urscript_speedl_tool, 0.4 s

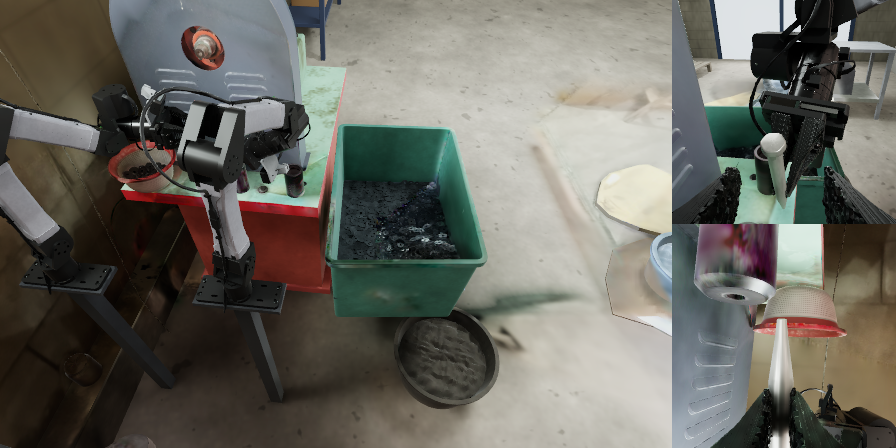R -266 646 811, -80 52 31, -33 4 -94, 11. L -349 565 813, 100 2 -1, -1 1 -100, 45. Camera 1258, 0 75 66, 100 0 0

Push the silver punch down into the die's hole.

speedl(in_tool([0.008, 0.000, 0.004, -0.01, 0.02, 0.03]), a=5) # right
rq_move(255) # right
speedl(in_tool([0.000, 0.000, 0.000, 0.00, 0.00, 0.00]), a=5) # left
rq_move(132) # left
